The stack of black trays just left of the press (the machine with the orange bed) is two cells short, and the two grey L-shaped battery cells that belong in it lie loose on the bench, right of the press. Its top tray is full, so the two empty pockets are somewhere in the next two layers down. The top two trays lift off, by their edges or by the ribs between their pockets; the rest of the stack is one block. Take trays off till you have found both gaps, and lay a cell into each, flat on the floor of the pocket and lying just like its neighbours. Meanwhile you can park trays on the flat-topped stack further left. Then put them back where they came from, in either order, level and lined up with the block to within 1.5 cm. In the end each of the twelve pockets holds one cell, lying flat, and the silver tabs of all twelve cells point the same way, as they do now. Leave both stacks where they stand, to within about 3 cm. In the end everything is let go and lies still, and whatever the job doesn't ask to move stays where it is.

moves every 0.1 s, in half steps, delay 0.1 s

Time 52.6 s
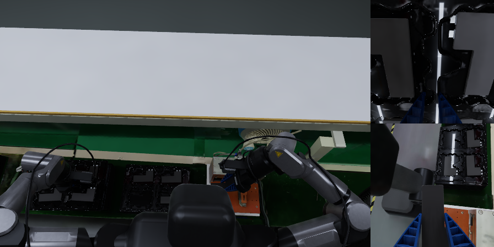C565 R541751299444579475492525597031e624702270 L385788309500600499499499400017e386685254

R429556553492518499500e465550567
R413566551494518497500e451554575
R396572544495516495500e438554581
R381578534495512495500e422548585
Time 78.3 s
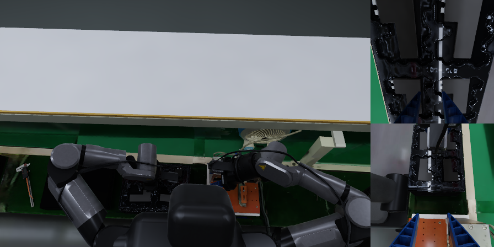C565 R532757307442581497500504600039e622687268 L469791311500600499496499400028e413694304

L471456503
L486478502
L498494500
hold
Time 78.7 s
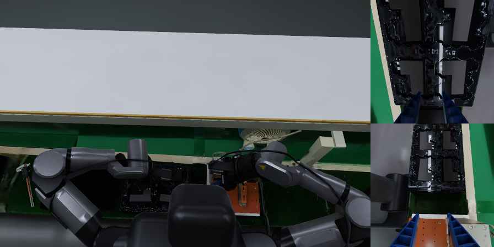C565 R532757307442581497500504600039e622687268 L464784312500600500496500400028e407689298

hold
hold
hold
hold
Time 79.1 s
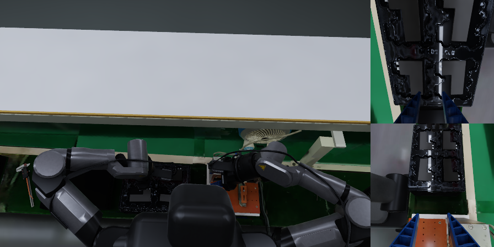C565 R532757307442581497500504600039e622687268 L464784311500600500496500400028e407689298

hold
hold
hold
hold
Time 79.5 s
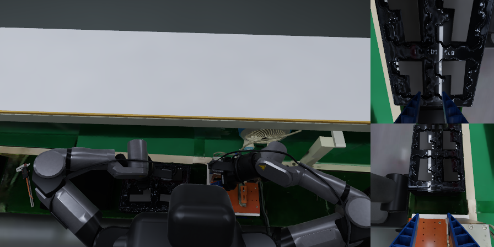C565 R532757307442581497500504600039e622687268 L464784311501600500496500400028e407689298

hold
hold
hold
hold
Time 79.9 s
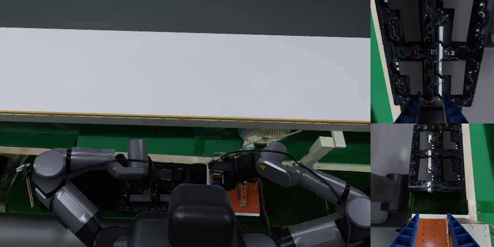C565 R532757307442581497500504600039e622687268 L464784311501600500496500400028e407689298

done
